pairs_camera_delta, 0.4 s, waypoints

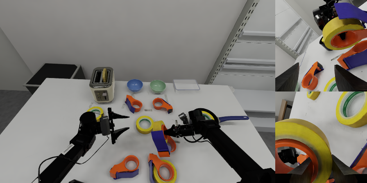R 147 225 711, -89 23 39, 45 34 83, 27. L -53 154 652, 96 -12 23, 13 99 -3, 50. Camera 802, 2 -70 -72

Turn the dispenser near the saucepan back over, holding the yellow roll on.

R: position x=-54 y=-22 z=-19 rotation rx=+2.4 ry=-13.4 rz=+9.4 grip=-27 | L: position x=+12 y=-18 z=+1 rotation rx=+1.3 ry=+8.2 rz=+5.8 grip=-1
